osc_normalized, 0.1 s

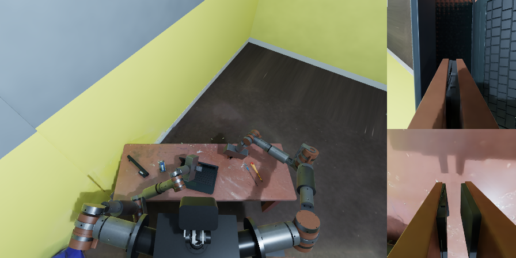R 550 -237 63, 12 22 -97, -18 -95 -24, 10. L 431 -10 171, 52 -43 -74, -75 17 -63, 0. Camera -129 12 1384, 57 1 -82, 3 -100 1

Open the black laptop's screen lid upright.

[-0.002, -0.009, 0.012, 0.000, 0.000, 0.000, 0.15, 0.032, -0.008, 0.007, 0.000, 0.000, 0.000, 1.00]
